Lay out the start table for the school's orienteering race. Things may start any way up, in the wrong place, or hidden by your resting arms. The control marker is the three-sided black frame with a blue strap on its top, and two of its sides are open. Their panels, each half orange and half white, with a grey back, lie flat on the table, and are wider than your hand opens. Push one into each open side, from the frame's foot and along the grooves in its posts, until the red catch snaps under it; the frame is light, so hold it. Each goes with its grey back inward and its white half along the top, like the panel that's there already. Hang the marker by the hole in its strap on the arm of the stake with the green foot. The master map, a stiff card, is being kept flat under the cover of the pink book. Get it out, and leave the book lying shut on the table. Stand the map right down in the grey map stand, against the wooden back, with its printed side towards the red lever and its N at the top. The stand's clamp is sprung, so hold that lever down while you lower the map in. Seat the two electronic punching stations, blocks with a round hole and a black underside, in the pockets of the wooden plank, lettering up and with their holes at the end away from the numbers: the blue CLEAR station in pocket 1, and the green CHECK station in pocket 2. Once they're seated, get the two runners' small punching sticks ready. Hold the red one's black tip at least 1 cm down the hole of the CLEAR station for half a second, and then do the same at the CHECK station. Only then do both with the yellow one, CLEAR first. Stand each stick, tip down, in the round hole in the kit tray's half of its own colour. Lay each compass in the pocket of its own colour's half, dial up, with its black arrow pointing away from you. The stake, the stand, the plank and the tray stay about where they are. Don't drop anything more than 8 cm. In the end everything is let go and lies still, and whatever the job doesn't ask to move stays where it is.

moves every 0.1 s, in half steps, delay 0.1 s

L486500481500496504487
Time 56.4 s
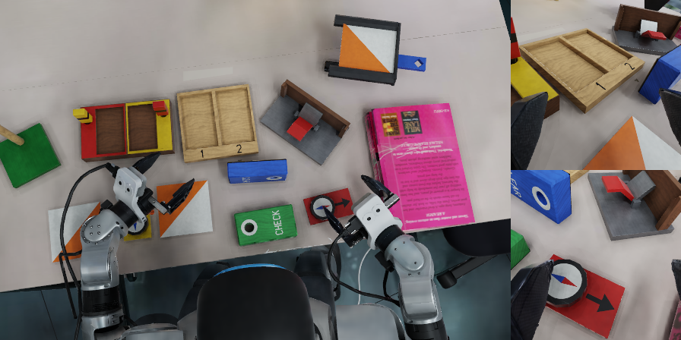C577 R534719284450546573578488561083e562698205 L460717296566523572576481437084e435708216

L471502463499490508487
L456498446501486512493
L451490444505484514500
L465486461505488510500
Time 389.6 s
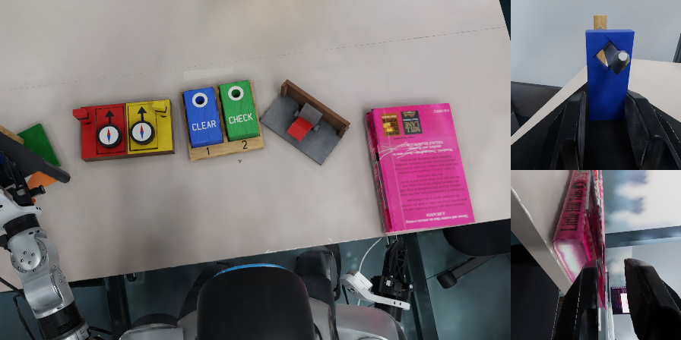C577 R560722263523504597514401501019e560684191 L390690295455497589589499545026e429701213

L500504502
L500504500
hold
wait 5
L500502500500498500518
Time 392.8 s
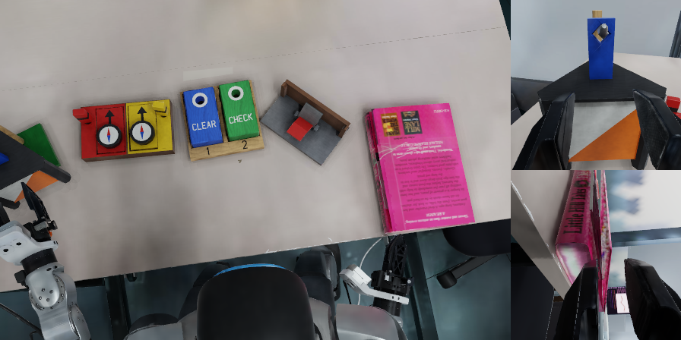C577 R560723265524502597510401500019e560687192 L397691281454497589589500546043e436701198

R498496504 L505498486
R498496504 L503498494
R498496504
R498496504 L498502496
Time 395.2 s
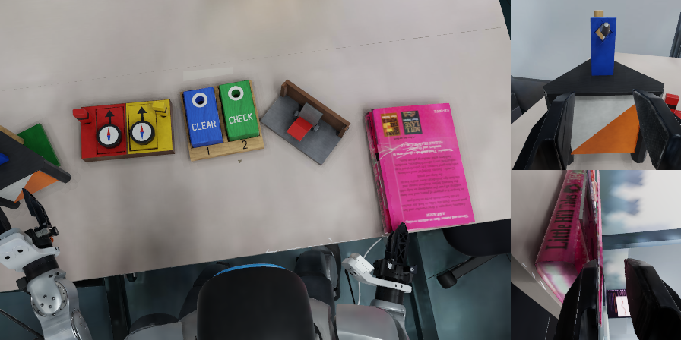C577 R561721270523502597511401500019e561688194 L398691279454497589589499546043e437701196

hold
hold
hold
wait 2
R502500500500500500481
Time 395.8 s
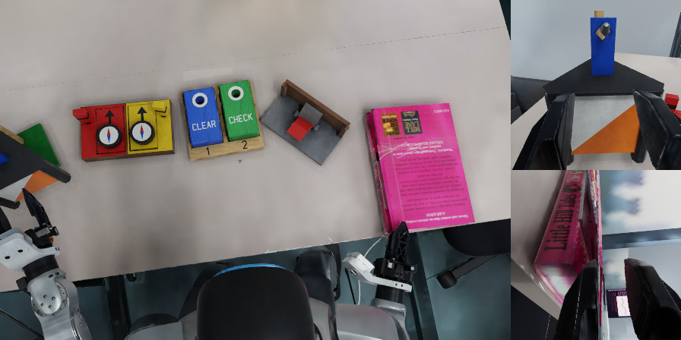C577 R562721270523502597511401500013e562688195 L398691279454497589589499546043e437701196

R502500500500500500481
R502500500500500500493
hold
hold
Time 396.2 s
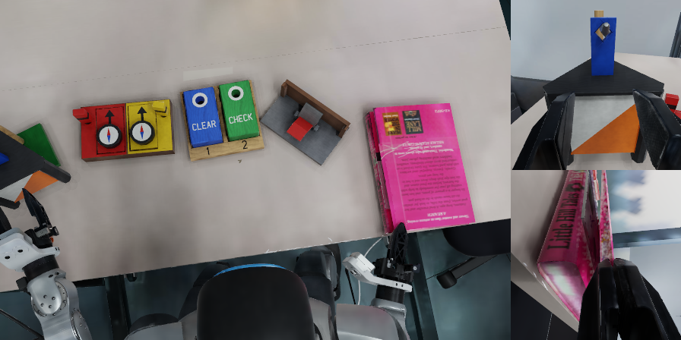C577 R562722270524503597512401501002e562687194 L398691279454497589589499546043e437701196

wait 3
R502486500499500510498
R504474500498498518498
R504464502498498526498
R506462505499500530498
R506462505499500532498
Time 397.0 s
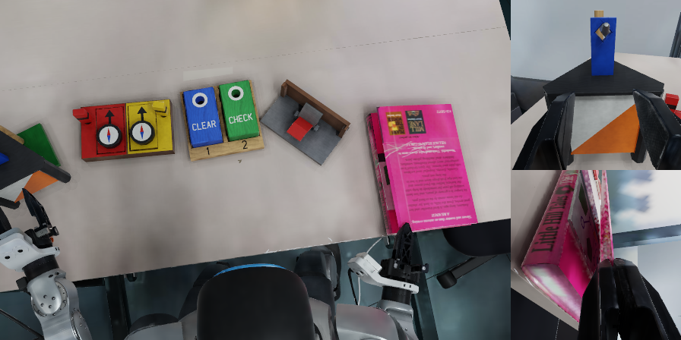C577 R563717270522509597525403503002e564680193 L398691279454497589589499546043e437701196

R508462505499500532498
R510462505499500530498
R511462507499500530498
R513464507499500530498
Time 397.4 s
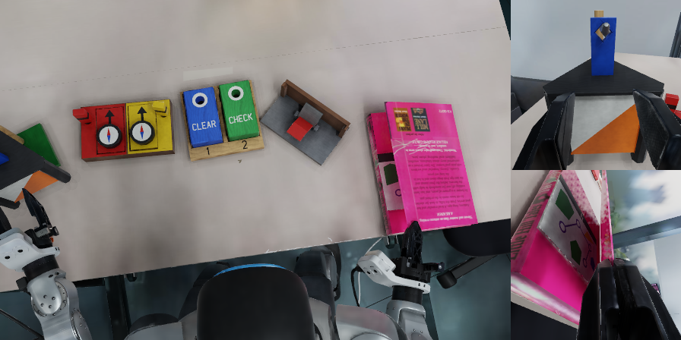C577 R565712270521514597539408505002e566673193 L398691279454497589589499546043e437701196

R516466505497500530498
R516466505497498530498
R518466506497498530498
R520466506499500532498
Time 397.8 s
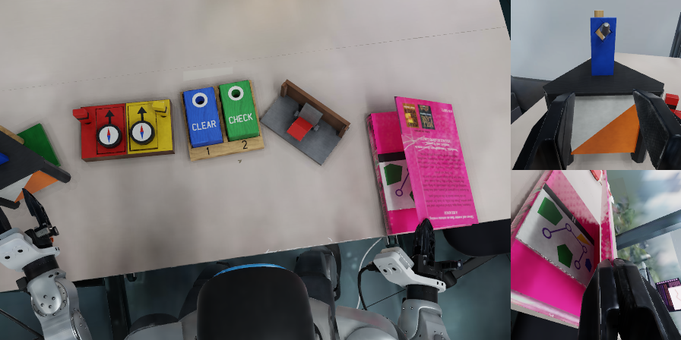C577 R568706270518519596554416507002e566665192 L398691279454497589589499546043e437701196

R522468506499500532498
R524470506499500530498
R526470506497500530498
R528470506497500530498
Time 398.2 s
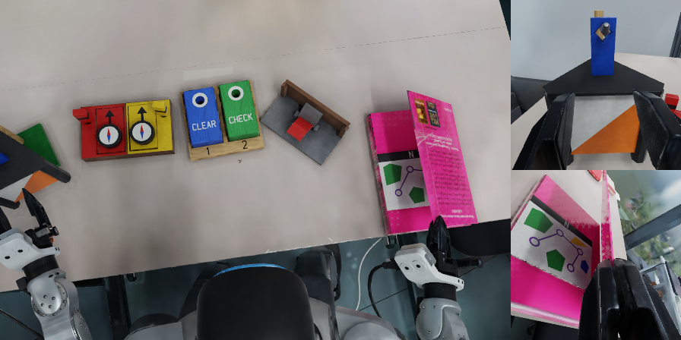C577 R572702271514524596568427508002e565659192 L398691279454497589589499546043e437701196

R528472504497500530498
R530474505498500528498
R532476505498500528498
R534476505498500528498
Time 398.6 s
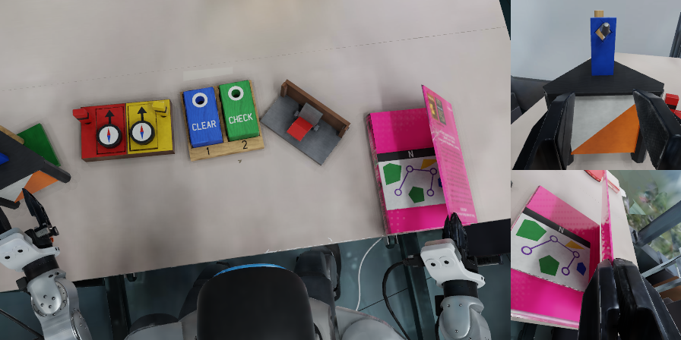C577 R576698271510528596580440509002e565655193 L398691279454497589589499546043e437701196

R536476503498500528498
R538476503498500528498
R538478501498500528498
R540480501498502528498
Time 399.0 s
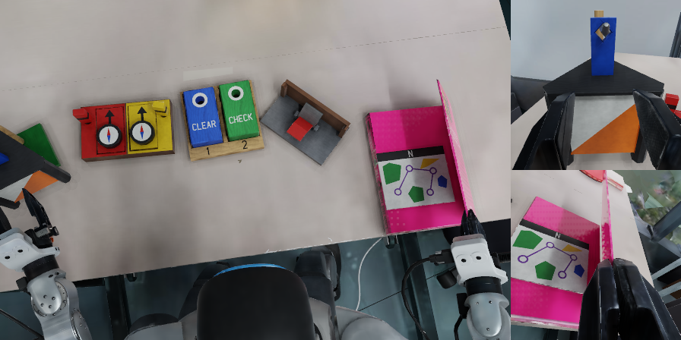C577 R581695272504531595589455511002e566653195 L398691279454497589589499546043e437701196

R540482501498502528498
R540482501498502528498
R542484502498502528498
R542484502498502528498
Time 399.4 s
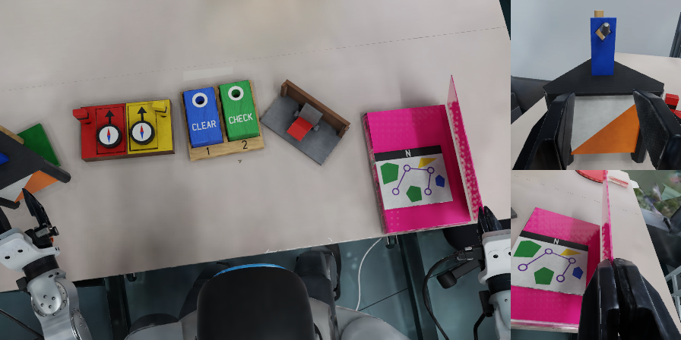C577 R587692273497533594596474513002e568652198 L398691279454497589589499546043e437701196

R546486502498502528498
R544488502498502528498
R542490500498502526498
R532492499498504518498
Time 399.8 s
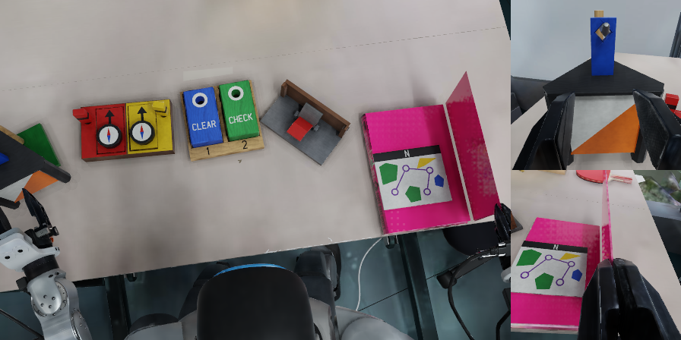C577 R592692274491534594598488514002e570653200 L398691279454497589589499546043e437701196

R528492498499504514498
R526494498499504512498
R524494496499504510498
R522494498499504508498
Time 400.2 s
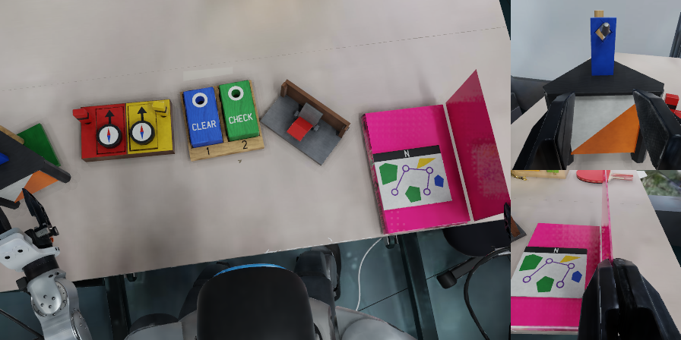C577 R594691274489534593599496513002e571654202 L398691279454497589589499546043e437701196

R522494496499504510498
R524494498499504510498
R526496498499504512498
R522496496499504508498
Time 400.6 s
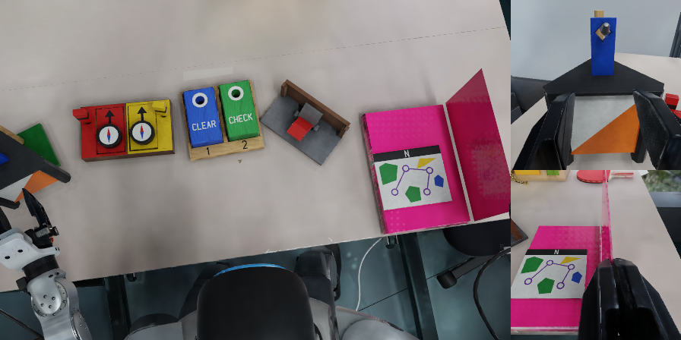C577 R596691275487534593599502513002e572655204 L398691279454497589589499546043e437701196

R516496495e500510496
R512494495e499508492
R508494495
R508494495
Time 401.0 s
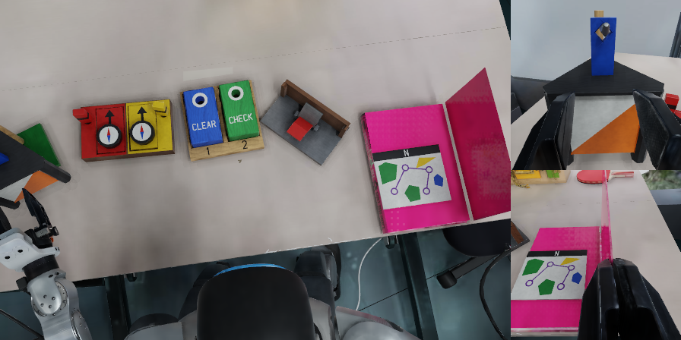C577 R597691275486534593599505513002e572656204 L398691279454497589589499546043e437701196

R508494495
R508494495
R508494495
R508494495
R508494495
R508494497
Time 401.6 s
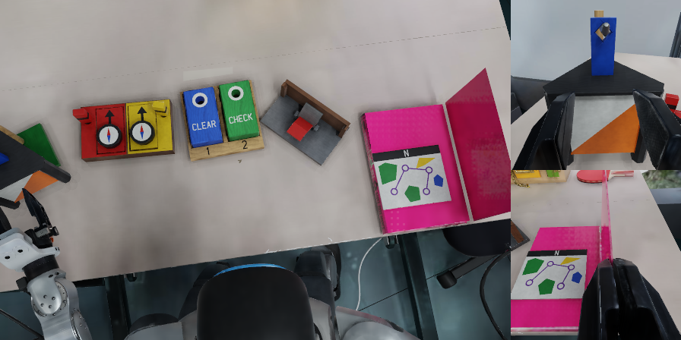C577 R597691274486534593599505513002e572656204 L398691279454497589589499546043e437701196

R508496499
R506496501
R506496501
R504496500
